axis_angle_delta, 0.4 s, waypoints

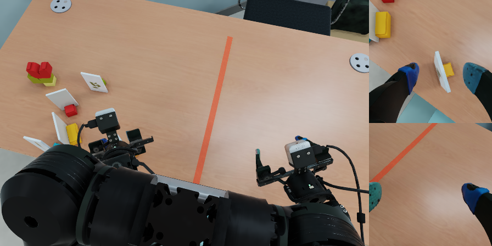R 229 -180 194, 80 39 -45, 49 -86 14, 92. L 169 214 156, 52 39 -75, 55 -84 -6, 49. Camera -9 -5 797, 38 9 -92, 23 -97 0

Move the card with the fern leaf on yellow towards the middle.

left position: 1.3 0.9 -5.8; rotation: -0.18 0.64 0.75 1.5; gripper: 4.8
